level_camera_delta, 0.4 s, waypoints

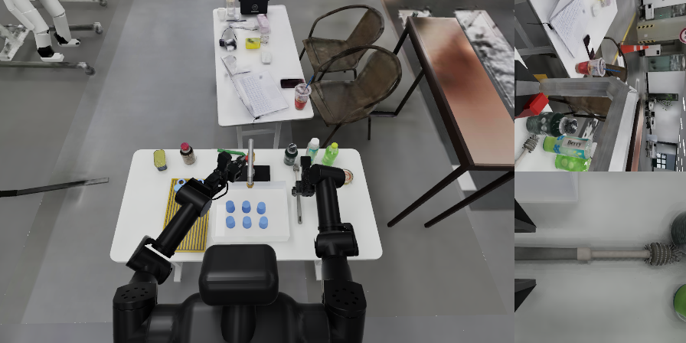R 220 1187 559, 0 98 19, 100 0 0, 47. L -41 1031 647, 59 27 76, 79 0 -61, 0. Camera 1252, 1 87 49, 100 -1 0

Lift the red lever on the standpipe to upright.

R500500500500500500499 L516489498500501499500
